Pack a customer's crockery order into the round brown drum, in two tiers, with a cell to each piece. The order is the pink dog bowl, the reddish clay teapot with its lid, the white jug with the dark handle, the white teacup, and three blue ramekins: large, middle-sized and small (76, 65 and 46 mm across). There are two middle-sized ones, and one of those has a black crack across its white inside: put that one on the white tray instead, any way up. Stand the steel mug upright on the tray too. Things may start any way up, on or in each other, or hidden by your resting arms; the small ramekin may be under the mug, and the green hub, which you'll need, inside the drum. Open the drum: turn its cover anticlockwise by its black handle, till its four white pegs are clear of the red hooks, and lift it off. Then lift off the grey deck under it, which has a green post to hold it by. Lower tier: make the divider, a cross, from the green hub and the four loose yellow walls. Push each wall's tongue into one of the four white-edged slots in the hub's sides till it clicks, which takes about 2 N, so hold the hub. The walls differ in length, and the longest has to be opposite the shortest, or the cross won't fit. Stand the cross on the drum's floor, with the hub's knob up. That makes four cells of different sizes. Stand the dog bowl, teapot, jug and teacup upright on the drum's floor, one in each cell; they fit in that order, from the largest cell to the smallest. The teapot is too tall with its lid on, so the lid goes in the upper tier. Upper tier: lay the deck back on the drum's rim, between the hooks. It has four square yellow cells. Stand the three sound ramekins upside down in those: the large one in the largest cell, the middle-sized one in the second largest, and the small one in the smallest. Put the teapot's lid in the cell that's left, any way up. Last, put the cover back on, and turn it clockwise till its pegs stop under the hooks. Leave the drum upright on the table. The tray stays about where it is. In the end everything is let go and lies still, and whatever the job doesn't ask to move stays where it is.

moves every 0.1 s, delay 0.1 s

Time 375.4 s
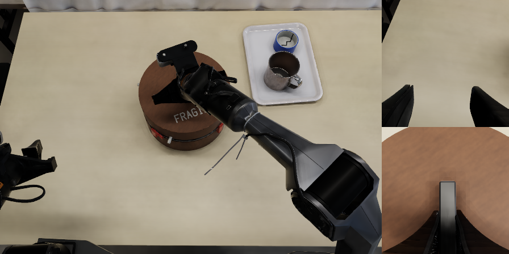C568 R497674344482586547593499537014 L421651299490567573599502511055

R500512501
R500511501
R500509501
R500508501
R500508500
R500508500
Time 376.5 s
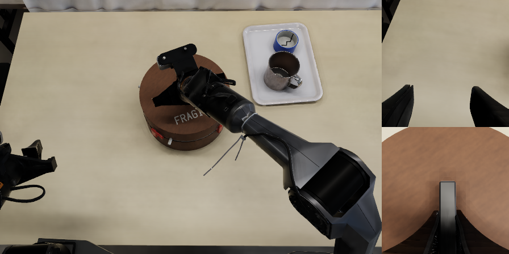C568 R497677344482586547593499537014 L421651299490567573599502511055

R500501500499503500490
R500501500499506500490
R501500500499510500490
R501500500499513500490
R501500500499515500490
R502500500499516500490
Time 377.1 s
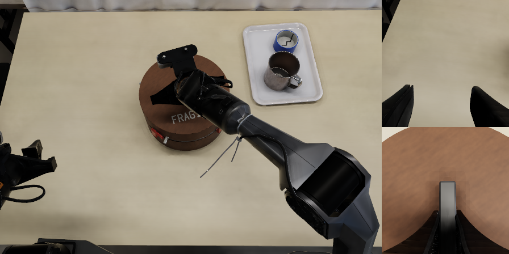C568 R497677344487586549596499528014 L421651299490567573599502511055

R502499500499517500490
R502499501499517500490
R502499500499515499490
R503499500499513500490
R503499500500509500490
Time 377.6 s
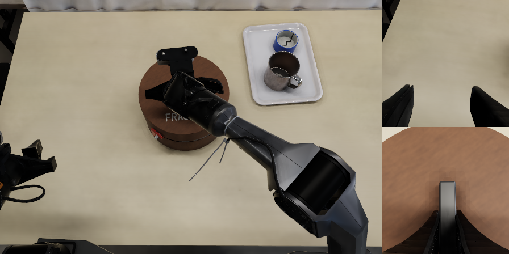C568 R497677344497586550600499508014 L421651299490567573599502511055

R502499500500505500490
R502500500499505500490
R502500501499504500490
R502500501499504500490
R502500501499503500490
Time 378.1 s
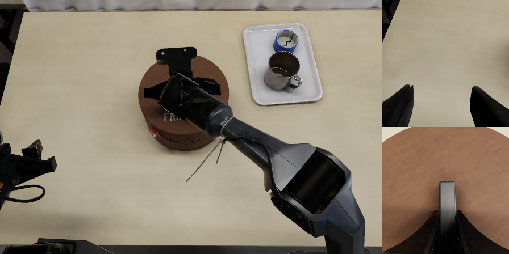C568 R497677344499586551600499505014 L421651299490567573599502511055

R502500500
R502500500
R502500500
hold
R501500500500501500523
R501500501500500500523
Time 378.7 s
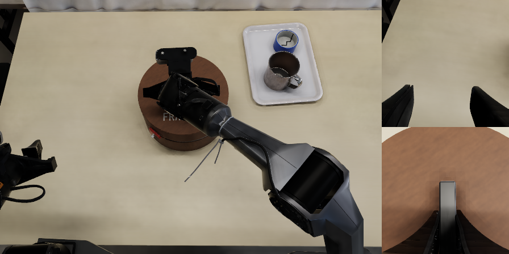C568 R497677344500586550600499503016 L421651299490567573599502511055

R501499501500500500518
hold
hold
hold
hold
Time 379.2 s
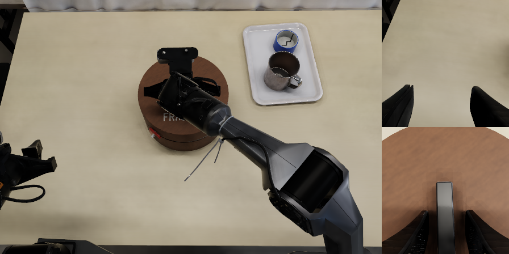C568 R497677344500587550600499501036 L421651299490567573599502511055

R500494497
R500489494
R500479487
R499469482
R509467477
